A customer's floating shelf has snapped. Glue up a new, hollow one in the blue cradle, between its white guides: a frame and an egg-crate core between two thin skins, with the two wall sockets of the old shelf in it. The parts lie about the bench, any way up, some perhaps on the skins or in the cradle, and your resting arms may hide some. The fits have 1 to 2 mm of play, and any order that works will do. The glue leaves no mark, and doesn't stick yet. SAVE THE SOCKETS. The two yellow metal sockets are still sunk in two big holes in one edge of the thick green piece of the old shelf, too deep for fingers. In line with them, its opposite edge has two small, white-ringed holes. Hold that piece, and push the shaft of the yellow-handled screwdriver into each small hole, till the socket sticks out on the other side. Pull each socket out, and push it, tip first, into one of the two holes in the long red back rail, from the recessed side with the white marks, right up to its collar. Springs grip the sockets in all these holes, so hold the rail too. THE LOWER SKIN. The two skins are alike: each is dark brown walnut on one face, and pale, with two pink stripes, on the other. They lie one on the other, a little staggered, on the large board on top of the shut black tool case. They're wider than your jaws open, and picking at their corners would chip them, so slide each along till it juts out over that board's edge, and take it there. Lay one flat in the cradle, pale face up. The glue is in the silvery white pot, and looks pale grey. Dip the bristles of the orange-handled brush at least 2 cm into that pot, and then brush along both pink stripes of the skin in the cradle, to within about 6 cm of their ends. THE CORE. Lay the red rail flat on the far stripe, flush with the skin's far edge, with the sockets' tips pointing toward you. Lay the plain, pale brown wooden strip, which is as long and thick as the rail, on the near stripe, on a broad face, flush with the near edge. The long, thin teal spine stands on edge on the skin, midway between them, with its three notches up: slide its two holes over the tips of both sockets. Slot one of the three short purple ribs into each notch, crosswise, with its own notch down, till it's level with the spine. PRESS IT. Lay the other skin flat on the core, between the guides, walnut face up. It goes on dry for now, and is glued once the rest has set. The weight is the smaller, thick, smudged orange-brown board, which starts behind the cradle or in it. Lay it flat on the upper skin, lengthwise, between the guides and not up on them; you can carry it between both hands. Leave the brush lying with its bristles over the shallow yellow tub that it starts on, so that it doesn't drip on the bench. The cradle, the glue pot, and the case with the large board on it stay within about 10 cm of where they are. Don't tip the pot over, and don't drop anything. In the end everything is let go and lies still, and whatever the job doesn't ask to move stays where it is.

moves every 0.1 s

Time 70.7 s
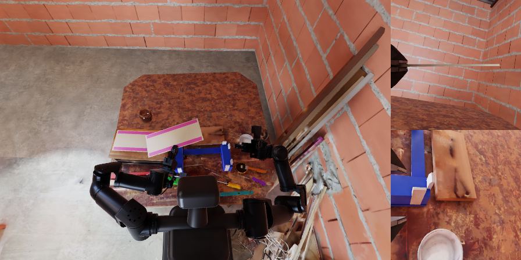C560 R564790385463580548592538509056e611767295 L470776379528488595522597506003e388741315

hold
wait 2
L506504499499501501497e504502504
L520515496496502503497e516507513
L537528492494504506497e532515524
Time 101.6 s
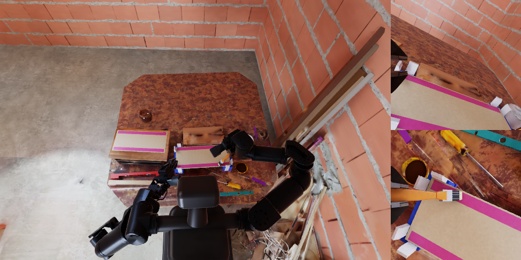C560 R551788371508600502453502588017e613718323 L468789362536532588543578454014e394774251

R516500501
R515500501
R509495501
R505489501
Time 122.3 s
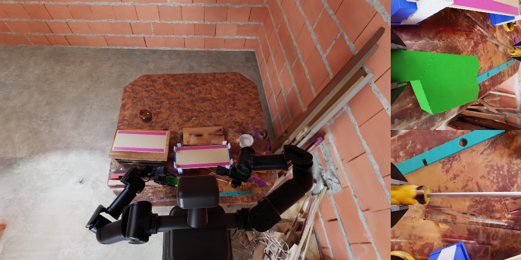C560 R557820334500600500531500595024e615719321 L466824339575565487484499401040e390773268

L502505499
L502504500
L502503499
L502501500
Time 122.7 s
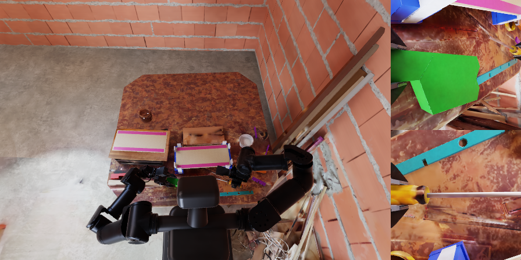C560 R557820334500600500531500595024e615719321 L466825339575565487484499401040e391773269

hold
L502500499500501500516
L502500499500501500516
L501500500500500499514
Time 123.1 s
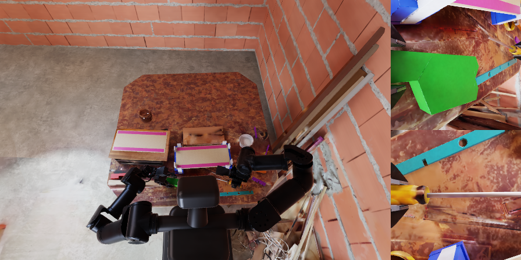C560 R557820334500600500531500595024e615719321 L466825339575565487483499401052e391773269

L500501499500500500505
L500502499
hold
hold
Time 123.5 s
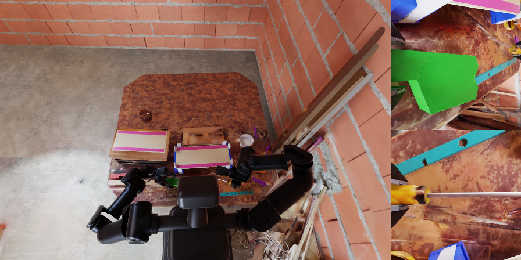C560 R557820334500600500531500595024e615719321 L466825339575565486483499401055e391773269

hold
L500501500501500503500
L500502500501500506500
L501500500502500507500
L501500500502500508500
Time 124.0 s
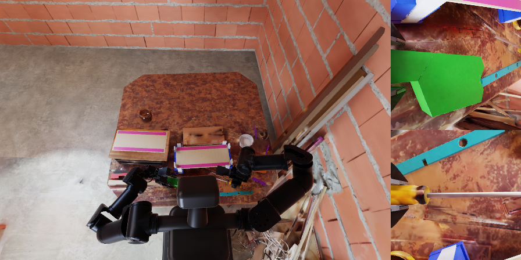C560 R557820334500600500531500595024e615719321 L466826339569571488484499401055e390773269

L501500499502501508500
L501500499502501507500
L501500499502501507500
L501501499502501508500
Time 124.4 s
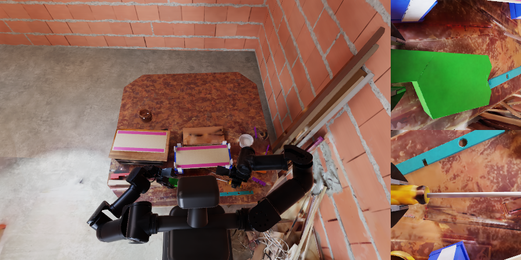C560 R557820334500600500531500595024e615719321 L467827339560579490484500401055e390773271

L501500500502501508500
L501500499501501507500
L501500499502500507500
L502500500502500508500
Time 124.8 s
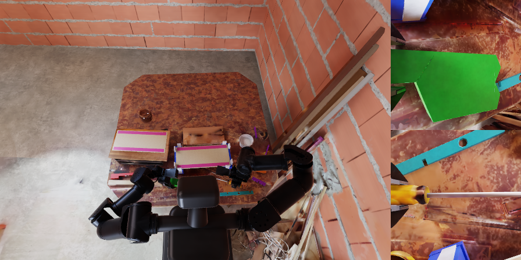C560 R557820334500600500531500595024e615719321 L466828339550586491484499401055e391773274

L502500499501501507500
L503499500502501507500
L502500500502501507500
L504500499502501507500
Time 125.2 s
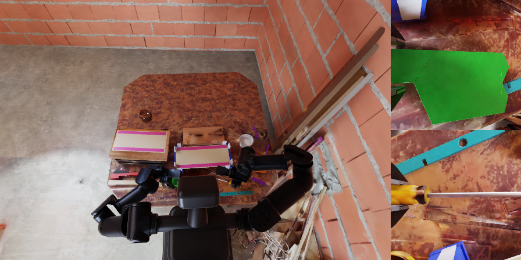C560 R557820334500600500531500595024e615719321 L466828339540591493484500401055e392774278

L503500499502500507500
L504500498501501507500
L503500499501501507500
L503500500502501507500
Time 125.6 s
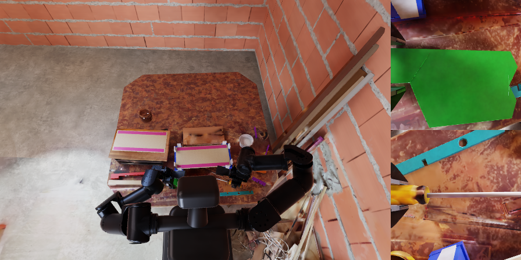C560 R557820334500600500531500595024e615719321 L467828339530595495484500401055e394775282

L503500500502501507500
L503500499502501507500
L503500499502500507500
L503501499501500507500e504496521
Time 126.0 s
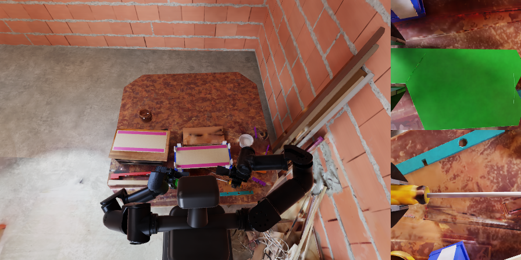C560 R557820334500600500531500595024e615719321 L467829338519598497484500401055e397776287

L502501500500501504500e501494516
L500499502
hold
hold
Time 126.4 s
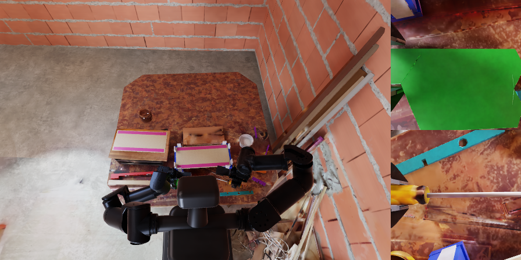C560 R557820334500600500531500595024e615719321 L468829338517599497483500401055e397775290

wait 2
L498501500
L497501500
L498501500500500499460
L499500500500500499460
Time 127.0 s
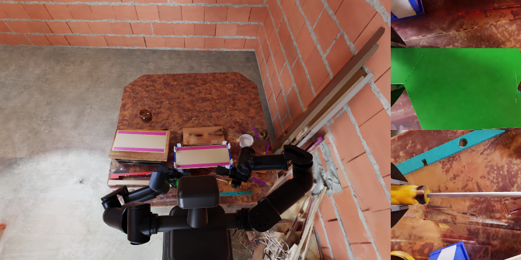C560 R557820334500600500531500595024e615719321 L467829339517598497483500401042e396774290

L500500500500500500460
L500500500500500500461
L500500500500500500461
L500500500500500500461
L500494500
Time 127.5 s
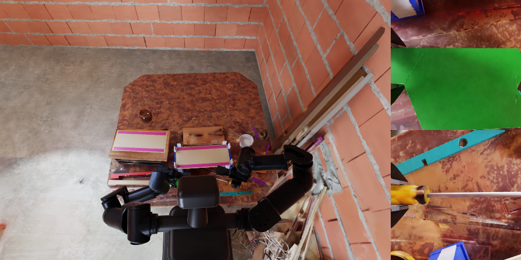C560 R557820334500600500531500595024e615719321 L467829338517598496483499401040e396774290

L500488500
L501484502e495489513
L501488502e494488514
L500487503
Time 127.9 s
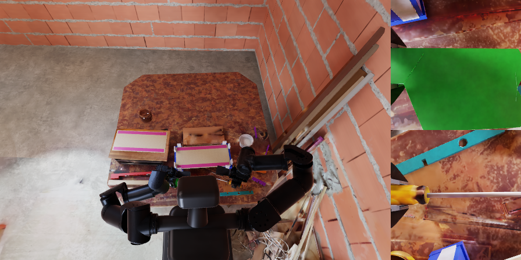C560 R557820334500600500531500595024e615719321 L467824338517598496483499401040e395771294

L500485502
L501483502
L501483502e496488514
L501484502e495485515
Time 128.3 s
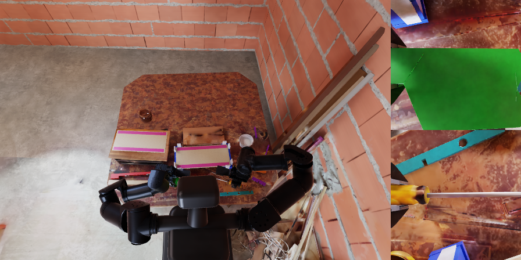C560 R557820334500600500531500595024e615719321 L467819338517598496483499401040e394768297

L500486504
L500487503
L500486501
L500484502e497486513
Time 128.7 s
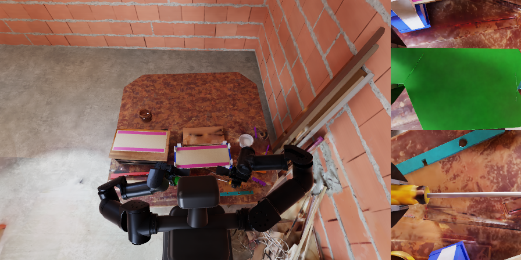C560 R557820334500600500531500595024e615719321 L467814338517598496483499401040e393765301

L501483502e496484515
L500482504
L500485502
L500486501
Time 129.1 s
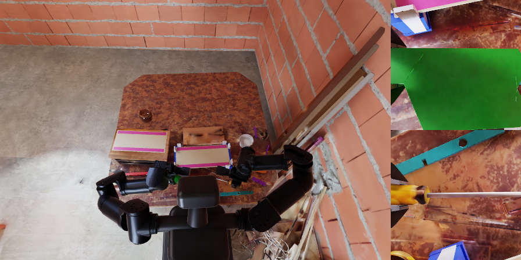C560 R557820334500600500531500595024e615719321 L467808338517598496483499402040e392760305

L500484502e498485512
L501483502e497482514
L500482504
L500484503
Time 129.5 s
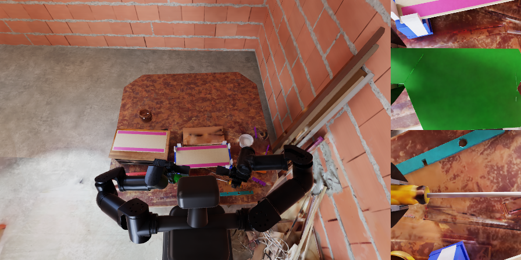C560 R557820334500600500531500595024e615719321 L467802338517598496483499402040e391755309

L500491501
L500496501
Le499495503
hold
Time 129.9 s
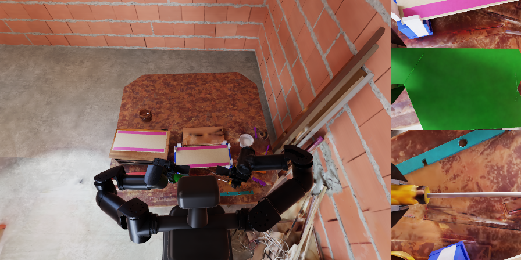C560 R557820334500600500531500595024e615719321 L467801338517598496483499402040e391754310

L500498502
hold
hold
hold
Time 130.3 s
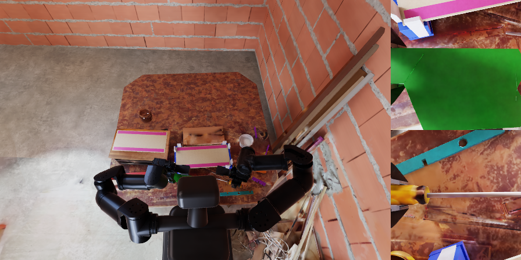C560 R557820334500600500531500595024e615719321 L467800338517598497483500402040e391753310

L501499502501499499490e499500499
L503498508503497496490e498502496
L504496515504495493490e496505491
L504493522506493490490e494507487
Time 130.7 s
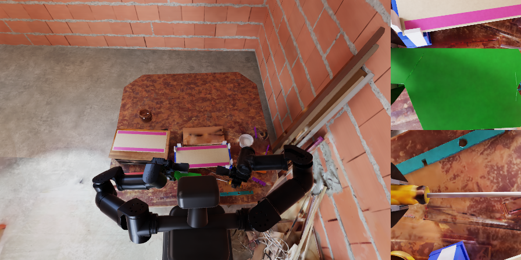C560 R557820334500600500531500595024e615719321 L468799343524597503488506401040e390754308

L503491527508490488490e493508484
L499488530509488488490e492508481
L495486532510487488490e491507480
L491484533510486488490e490505478
